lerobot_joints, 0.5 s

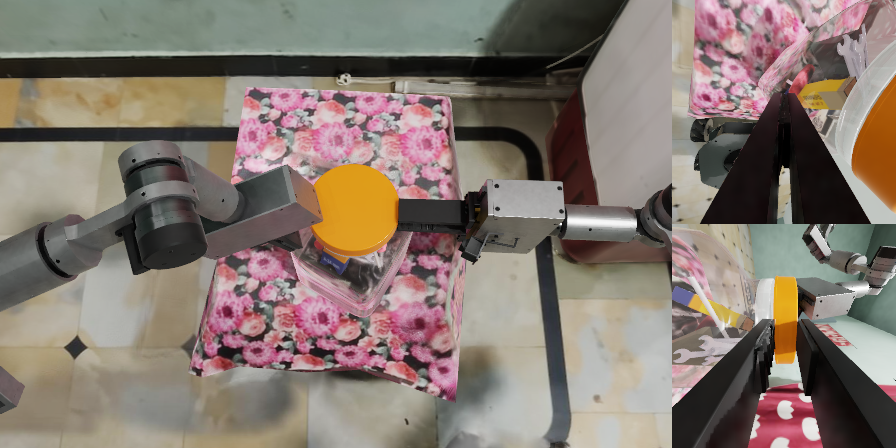R joints 150 -56 -103 -53 -46 -74 -3, 471 -157 248, 5 100 0, 0 0 100, 19. L joints -3 92 -40 -58 -53 85 -85, 457 -10 201, 8 -29 -95, 24 -92 30, 0. Camera 240 -89 917, 31 3 -95, 1 -100 -3
{"right_j1.pos": 149.5, "right_j2.pos": -55.6, "right_j3.pos": -102.5, "right_j4.pos": -53.4, "right_j5.pos": -46.4, "right_j6.pos": -74.5, "right_j7.pos": -3.3, "right_grip.pos": 27, "left_j1.pos": -3.2, "left_j2.pos": 91.6, "left_j3.pos": -40.2, "left_j4.pos": -58.1, "left_j5.pos": -52.8, "left_j6.pos": 84.9, "left_j7.pos": -84.7, "left_grip.pos": 0}

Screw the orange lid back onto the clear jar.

{"right_j1.pos": 150.0, "right_j2.pos": -56.6, "right_j3.pos": -103.0, "right_j4.pos": -50.1, "right_j5.pos": -46.4, "right_j6.pos": -75.8, "right_j7.pos": -5.9, "right_grip.pos": 0, "left_j1.pos": -3.2, "left_j2.pos": 91.6, "left_j3.pos": -40.2, "left_j4.pos": -58.1, "left_j5.pos": -52.8, "left_j6.pos": 84.9, "left_j7.pos": -84.7, "left_grip.pos": 0}
